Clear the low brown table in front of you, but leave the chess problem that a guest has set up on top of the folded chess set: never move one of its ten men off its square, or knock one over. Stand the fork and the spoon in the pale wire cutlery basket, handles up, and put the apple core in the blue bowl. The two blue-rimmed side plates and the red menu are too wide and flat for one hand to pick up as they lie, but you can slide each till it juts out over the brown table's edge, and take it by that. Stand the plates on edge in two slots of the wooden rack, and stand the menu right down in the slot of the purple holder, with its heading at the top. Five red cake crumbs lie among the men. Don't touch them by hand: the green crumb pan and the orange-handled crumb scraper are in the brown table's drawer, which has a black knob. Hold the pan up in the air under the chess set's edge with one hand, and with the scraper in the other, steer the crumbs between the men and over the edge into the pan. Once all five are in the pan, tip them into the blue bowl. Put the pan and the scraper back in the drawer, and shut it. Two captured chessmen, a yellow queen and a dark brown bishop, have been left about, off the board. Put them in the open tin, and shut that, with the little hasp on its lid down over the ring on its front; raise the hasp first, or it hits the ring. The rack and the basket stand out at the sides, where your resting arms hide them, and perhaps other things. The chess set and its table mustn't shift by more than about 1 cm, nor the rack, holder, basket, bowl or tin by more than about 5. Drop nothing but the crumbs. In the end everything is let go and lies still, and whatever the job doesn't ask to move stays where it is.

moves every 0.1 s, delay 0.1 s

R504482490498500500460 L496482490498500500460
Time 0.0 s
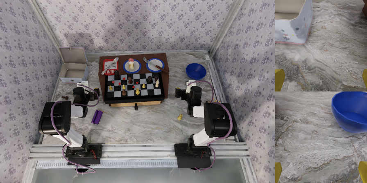C560 R576722389498550586600498503093 L416726388494548588600501506093

R508464480497500500460 L493465479496500500460
R496447480496494499473 L503448478495506501473
R483444485494487499492 L514445481494512502492
R456458492487476497500 L538459485486524503500
R438469492482469496500 L555472483480532505500
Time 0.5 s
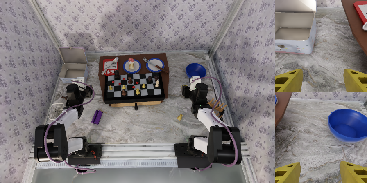C560 R575704385496549587600497507047 L416706384496546589600502503047

R424473484480464496500 L566475473477537505500
R424470475481463495500 L569471463479539505500
R430469464482464495500 L562466450481538505500
R435470456482464495500 L557463441483537504500
R441468448484465495500 L549461434485535503500
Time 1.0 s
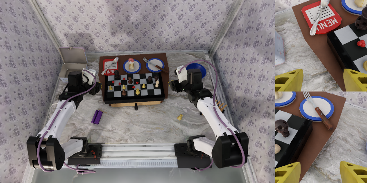C560 R549687382465563570588496547046 L438690378527562574592506462047

R445465444485466495500 L545460431486534503500
R463478456489475497500 L529475446489524502500
R481492471491485498500 L516489462492515501500
R494505483492493498500 L506502475493508500500
R496503489495495499500 L504501483495505499500
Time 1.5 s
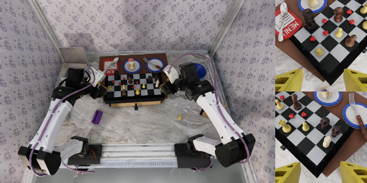C560 R533676369450571549570499572046 L450678363544570556577503436047

R495498494498496501500 L504497488498504499500
R494494496500496501500 L504496490499504498500
R495494497500497501500 L503494493500503498500
R495494499 L503494495501503499500
R497496499 L501495498
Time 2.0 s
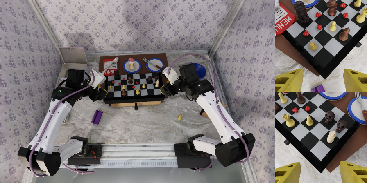C560 R533677367450573545568501573046 L451679360546572552575500433047

L501496500
L500497501
L500498501
hold
hold
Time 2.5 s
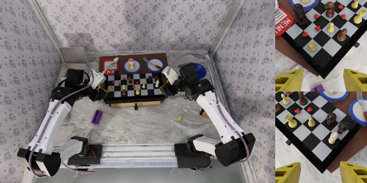C560 R532677366449573545567502574046 L451678359547571552574501432047

hold
L517514494502490498500
L534527487504480496500
L547541480505473495500
L545544487506465493500
L541543499509459492500
L539542504512457490500
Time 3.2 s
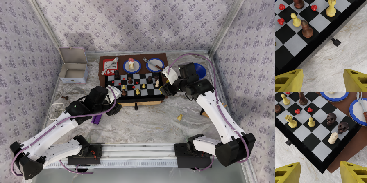C560 R532677366449573545567502574046 L471691344544571554577501436047

L536544510514456489500
L533546513516457488500
L528550518519459487500
L524549520522462486500
L517544525521468487500
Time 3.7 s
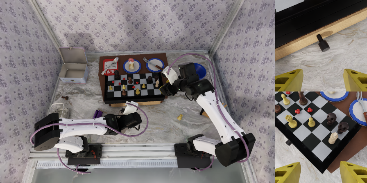C560 R532677366449573545567502574046 L490715341522565573594506467047

L511537528519473489500
L507519533516480489500
L507508535513486490500
L502504536511490492500
L497507537509492495500
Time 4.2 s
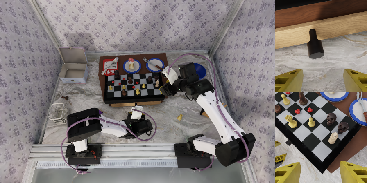C560 R532677366449573545567502574046 L497731348509556583599502488047

L495506526508495499500
L495504516506496501500
L495502508505497501500
L493504505504497502500
L493504505504497502500
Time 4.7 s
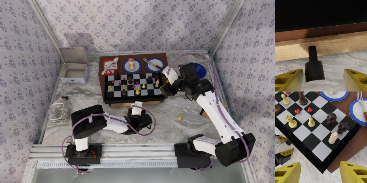C560 R532677366449573545567502574046 L497731354508552585600498492047

L492505505504497503500
L491505504504497503500
L491503503503497502500
L492502502502497502500
L492502501
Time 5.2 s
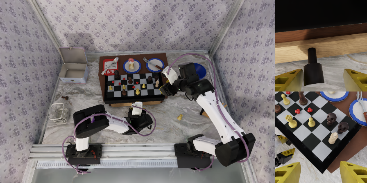C560 R532677366449573545567502574046 L497732356507549587600498493047

L493503500
L495504499
L497503499
L499502499
L499502499
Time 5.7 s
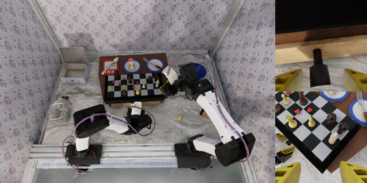C560 R532677366449573545567502574046 L496732356505549587600500494047

L499502499
L499502499
hold
L499502499
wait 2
L500501499499501500460
L500501499499501500460
L501500499499501500474
L503500499499501499478
L503500499499502499478
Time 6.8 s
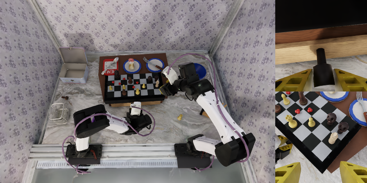C560 R532677366449573545567502574046 L495732356504548588600501495023

L503500499499502499478
L504501491
L504501483
L503501471498501500490
L502502460
L503501452
L503501448497501501490
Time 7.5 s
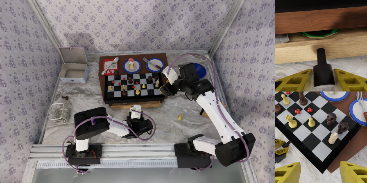C560 R532677366449573545567502574046 L495732350503546589600499497023

L503500447496501502490
L503500447496501502490
L503501447496501502490
L503500447496501502490
L505500446496502502490
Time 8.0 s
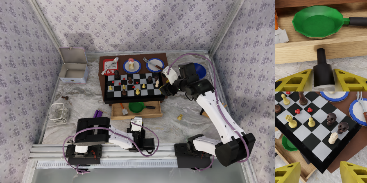C560 R532677366449573545567502574046 L496732331504547588600499496023

L506500445496502502490
L506500459497502502490
L505500472497502501490
L505500484497502502490
L505500488497502502490
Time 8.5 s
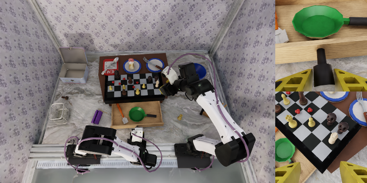C560 R532677366449573545567502574046 L497732319504547588600499496023

L505500488497502502490
L505500489497502502490
L504500491497502501490
L504500494498502501490
L504500495
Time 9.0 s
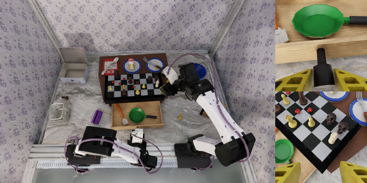C560 R532677366449573545567502574046 L497732317503548588600500496023

L504500496
L504500497
L504500498
L504500499
L504500499
L504500499500502500523
L504500499500502500523
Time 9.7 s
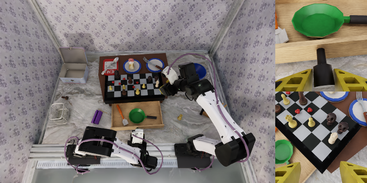C560 R532677366449573545567502574046 L497732316503549587600501496024

L504500499500501499520
L498497508502498498500
L495497511503497498500
L495496511503497499500
L494496509503497499500
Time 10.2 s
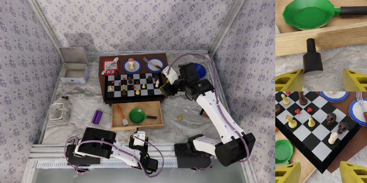C560 R532677366449573545567502574046 L500733313507552585600500491044

L493481502500498501500
L493465495496499502500
L488458500491499507500
L485456505485499510500
L470470519479500520485
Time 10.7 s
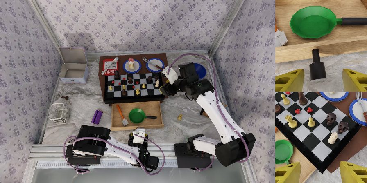C560 R532677366449573545567502574046 L499726314505555583600500493044

L457484529474502528485
L449493529469506531492
L446497523466511530500
L444498513463518525500
L444498506460522521500
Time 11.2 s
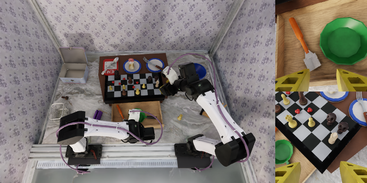C560 R532677366449573545567502574046 L485717330488576564598521494030

L446496498460527513500
L450495493460530507500
L455493485464535499500
L461491481467538492500
L469488476474541485500
